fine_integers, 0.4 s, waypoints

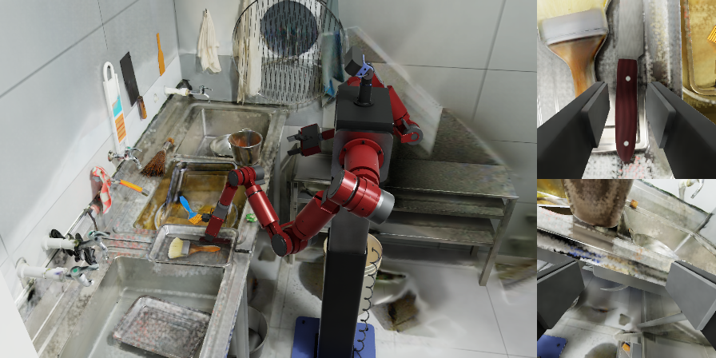R 288 -427 199, 92 1 -39, 13 -95 30, 78. L 509 258 208, 37 -1 -93, -3 -100 -1, 34. Camera 110 1553 1364, 12 -82 -56, -99 -14 0
28800,-42704,19867,24451,4130,16232,7773,50851,25785,20844,-30849,513,-5882,3398

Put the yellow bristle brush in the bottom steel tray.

28800,-42704,19867,24451,4130,16232,7773,50949,25685,21248,-30855,500,-5958,3464
